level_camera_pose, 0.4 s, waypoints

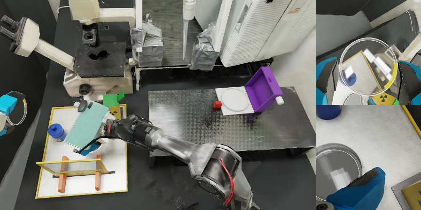R -218 811 323, -56 80 22, 38 1 92, 114. L -421 634 344, -15 71 69, 37 -61 70, 97. Camera 856, 5 86 51, 100 -6 0
R445703331444580522538501592114 L395659336485571569537439570097

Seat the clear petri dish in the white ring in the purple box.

R445708331445580522537500593115 L395659336485571569536439570094
